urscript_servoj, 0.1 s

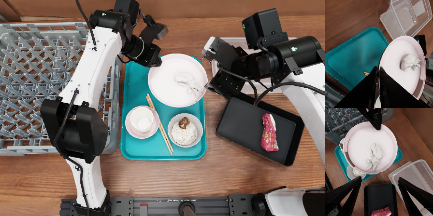R joints 15 93 92 -67 -20 -40, 347 -99 240, 30 41 -86, 85 -53 4, 71. L joints -14 124 118 -70 30 18, 438 60 174, 8 -54 -84, -60 -70 39, 5. Camera 65 39 788, 33 2 -94, -2 -100 -2
servoj([0.2569, 1.6177, 1.6036, -1.1698, -0.3496, -0.6945]) # right
rq_move(48) # right
servoj([-0.2430, 2.1605, 2.0617, -1.2284, 0.5282, 0.3158]) # left
rq_move(240) # left

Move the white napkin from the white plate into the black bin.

servoj([0.3264, 1.7339, 1.7159, -1.2053, -0.3399, -0.7349]) # right
rq_move(47) # right
rq_move(255) # left
